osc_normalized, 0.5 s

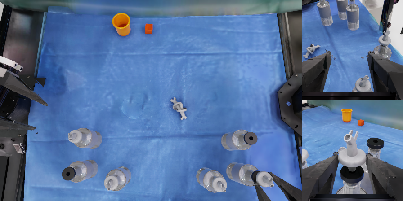R -203 -228 179, 83 55 0, 55 -83 1, 32. L -75 236 298, -32 -89 -33, -93 36 -6, 42. Camera -142 5 680, 24 4 -97, 1 -100 -4

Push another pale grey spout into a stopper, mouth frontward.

[0.002, 0.001, -0.079, -0.007, -0.007, -0.002, 1.00, 0.000, 0.000, 0.000, 0.000, 0.000, 0.000, -0.24]
